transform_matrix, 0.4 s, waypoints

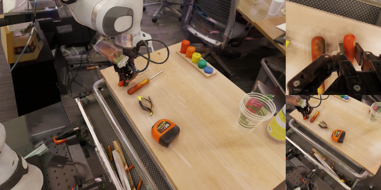R 441 198 25, -17 -9 -98, -29 96 -4, 21. Camera 234 -357 595, 31 59 -74, 89 -46 0
matrix: -0.940 -0.294 -0.172 0.441 -0.281 0.955 -0.092 0.198 0.191 -0.038 -0.981 0.025; gripper: 0.021

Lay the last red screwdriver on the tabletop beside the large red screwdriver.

matrix: -0.937 -0.310 -0.163 0.450 -0.305 0.951 -0.055 0.206 0.172 -0.001 -0.985 0.018; gripper: 0.000
